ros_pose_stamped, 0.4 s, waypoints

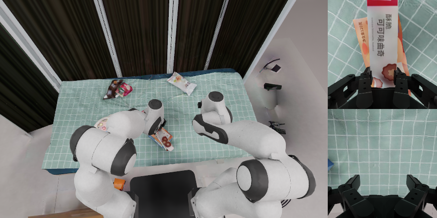R 392 -259 163, 0 0 -100, 0 -100 0, 85. L 412 23 81, 0 0 -100, 53 -85 -1, 32. Camera -99 6 1248, 50 -3 -87, -5 -100 0
right_pose: {position: {x: 0.3918, y: -0.2593, z: 0.1625}, orientation: {x: 1.000, y: 0.001, z: -0.001, w: 0.000}}
right_gripper: {position: 0.0848}
left_pose: {position: {x: 0.4117, y: 0.0232, z: 0.0814}, orientation: {x: -0.961, y: -0.278, z: 0.001, w: 0.002}}
left_gripper: {position: 0.0322}

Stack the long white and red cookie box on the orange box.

right_pose: {position: {x: 0.3919, y: -0.2592, z: 0.1625}, orientation: {x: 1.000, y: 0.001, z: -0.001, w: 0.000}}
left_pose: {position: {x: 0.4154, y: 0.0221, z: 0.0782}, orientation: {x: -0.961, y: -0.278, z: 0.000, w: 0.000}}
left_gripper: {position: 0.0592}
